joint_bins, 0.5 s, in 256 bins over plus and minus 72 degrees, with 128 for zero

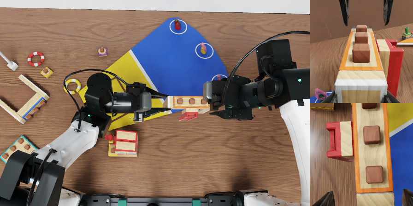R joints 6 81 85 -81 -34 -84, 257 -132 262, 15 56 -82, 98 0 18, 53. L joints -21 86 36 42 69 19, 268 -11 229, 3 -100 -5, -98 -2 -21, 31. Camera 15 40 893, 36 -3 -93, 0 -100 3

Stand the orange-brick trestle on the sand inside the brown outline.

128 128 128 128 128 128 136 128 128 128 128 128 128 52
